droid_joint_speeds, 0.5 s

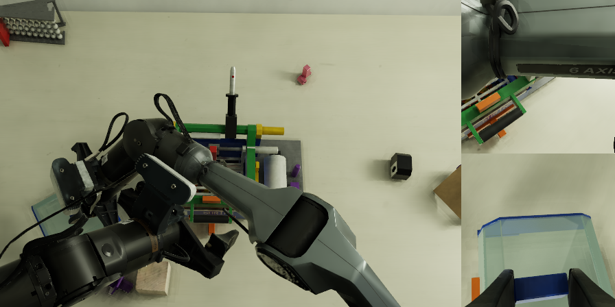R joints 53 145 -123 46 57 -85, 249 239 78, -26 65 -71, 90 42 6, 35. L joints -61 69 -47 9 27 -30, 192 19 226, 46 -56 -69, -62 -76 20, 99. Camera 3 2 849, 42 -3 -91, 0 -100 4

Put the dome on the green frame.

[0.00, 0.00, -0.01, -0.01, 0.00, 0.02, 1.00, 0.00, 0.00, 0.00, 0.00, 0.00, 0.00, 0.00]
